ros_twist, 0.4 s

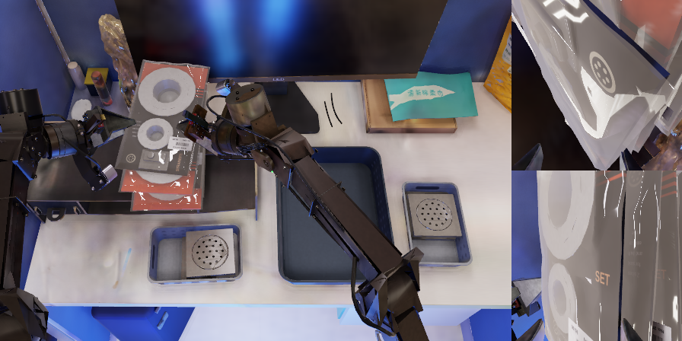R 529 69 257, 52 69 -50, -2 -57 -82, 49. L 554 191 261, 43 -80 -42, 22 54 -81, 50. Camera -7 3 1005, 51 -5 -86, -11 -99 0

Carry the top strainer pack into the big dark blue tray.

right_twist: {linear: {x: 0.008, y: 0.008, z: -0.004}, angular: {x: 0.00, y: 0.00, z: 0.00}}
right_gripper: {position: 0.049}
left_twist: {linear: {x: 0.005, y: -0.008, z: -0.006}, angular: {x: 0.00, y: 0.00, z: 0.00}}
left_gripper: {position: 0.050}
